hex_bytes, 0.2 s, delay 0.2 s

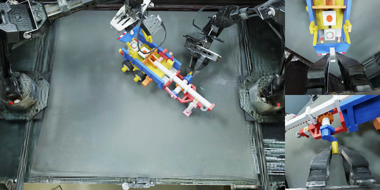R 191 941 447, -45 46 -76, -67 39 63, 12. L -42 799 552, -3 100 0, -67 -1 -74, 11. Camera 993, 0 93 35, 100 0 0

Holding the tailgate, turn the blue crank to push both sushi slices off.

7FE7C880A800800800E85800800800800800800EA8
